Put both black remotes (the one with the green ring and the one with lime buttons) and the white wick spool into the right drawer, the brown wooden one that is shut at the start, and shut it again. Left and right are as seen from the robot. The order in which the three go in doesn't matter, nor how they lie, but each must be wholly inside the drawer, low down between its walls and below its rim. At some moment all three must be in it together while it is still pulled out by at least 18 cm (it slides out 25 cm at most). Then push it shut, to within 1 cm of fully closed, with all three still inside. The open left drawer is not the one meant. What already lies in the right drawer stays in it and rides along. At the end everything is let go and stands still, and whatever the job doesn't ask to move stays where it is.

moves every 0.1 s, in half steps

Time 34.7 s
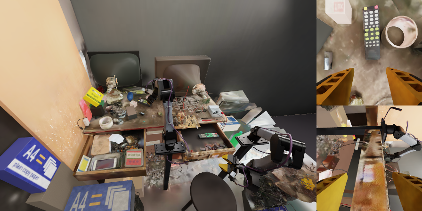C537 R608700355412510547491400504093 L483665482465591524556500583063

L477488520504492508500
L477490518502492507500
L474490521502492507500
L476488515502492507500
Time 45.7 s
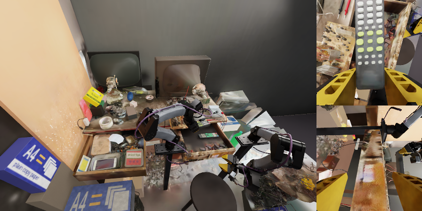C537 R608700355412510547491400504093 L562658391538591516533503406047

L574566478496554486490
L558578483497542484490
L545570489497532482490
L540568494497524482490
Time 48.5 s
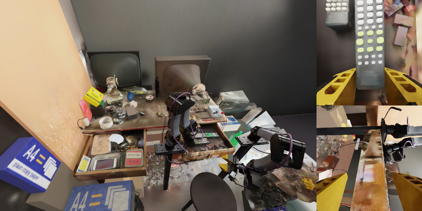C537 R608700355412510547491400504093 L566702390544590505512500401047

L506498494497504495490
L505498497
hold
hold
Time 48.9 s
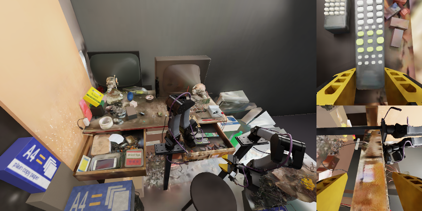C537 R608700355412510547491400504093 L567701390546589504510499400047

hold
hold
L497500501499498502514
L497500501500498500513
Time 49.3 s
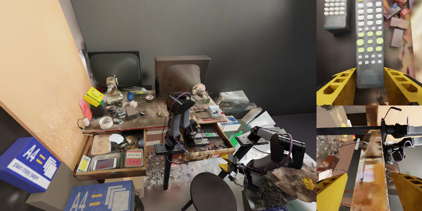C537 R608700355412510547491400504093 L567701390546589504510499400049

L498500499500500500509
hold
hold
hold
L498468499
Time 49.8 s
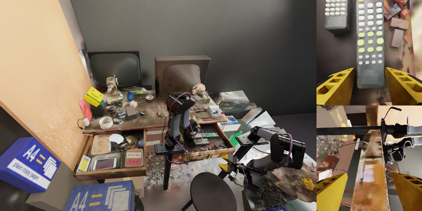C537 R608700355412510547491400504093 L567701390546589504510499401059

L498436499
L500392500
L495372496496500507500
L478372484489500515500
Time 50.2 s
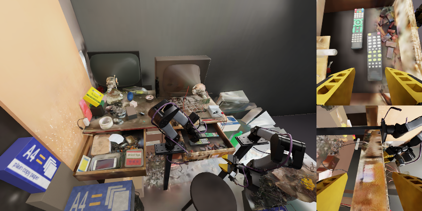C537 R608700355412510547491400504093 L573681394555583510510505401059

L461380473484500524500
L445390474481492525500
L438386482482484524500
L422414500482468522500
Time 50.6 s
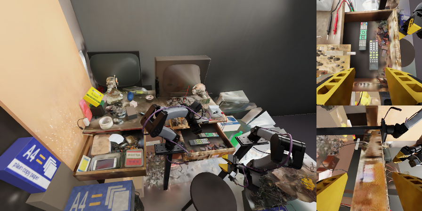C537 R608700355412510547491400504093 L570660394552585510514503401059

L412442512483458520500
L405476515483448520500
L408486518484446518500
L414486525489446513505
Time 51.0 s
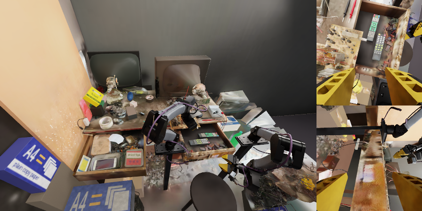C537 R608700355412510547491400504093 L558656399543589515538498408060

L418482532494444513505
L421480535494444511500
L425478537494446511500
L430480540495446509500
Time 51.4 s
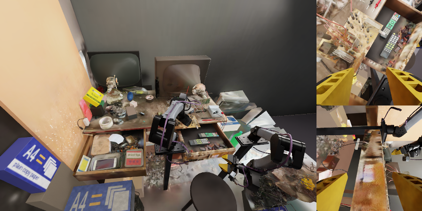C537 R608700355412510546491400504093 L547655406535591525563497423063

L435482540495446509500
L438484543492444510500
L440486548492444510500
L445486554492442510500
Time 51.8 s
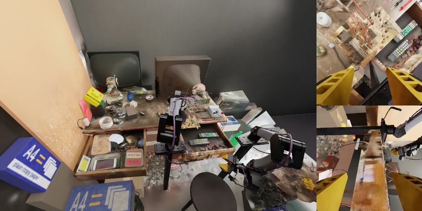C537 R608700355412510547491400504093 L538655413525592529581496442063

L447484559495442509500
L453480569498440508500
L454478578502438507500
L458478583502438507500
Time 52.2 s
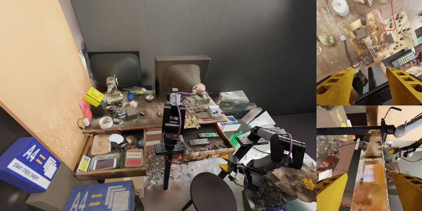C537 R608700355412510547491400504093 L532656421515595527594494466063

L460480584502436507500
L463478589504436506500
L465480589504434506500
L467482590504434508500
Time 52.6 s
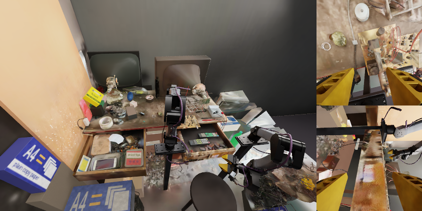C537 R608700355412510546491400504093 L529655433507596526600495492063

L470482593502432507500
L470482591502432507500
L470484591502432507500
L470486587499432508500
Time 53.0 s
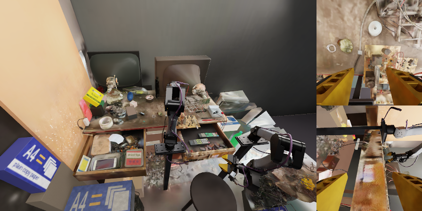C537 R608700355412510546491400504093 L527655447499597525598495521063

L468488584499432508500
L474498582496434507500
L478506573493438508500
L481510551491448510500
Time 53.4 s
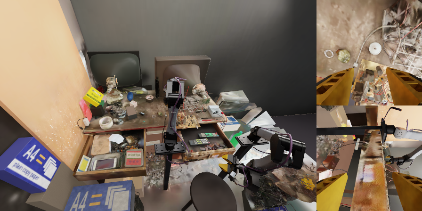C537 R608700355412510546491400504093 L527656463494597524588494546063

L490516530492462510500
L497518516492472510500
L499518515492480510500
L505518516494486511500
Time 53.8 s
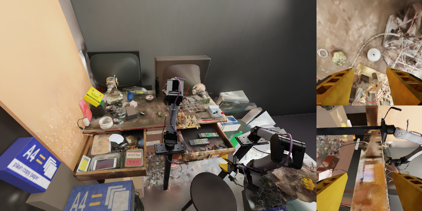C537 R608700355412510546491400504093 L527660467491598520582495557063

L506514513496488511500
L503510511496490511500
L499504515499490510505
L499504516501492511500
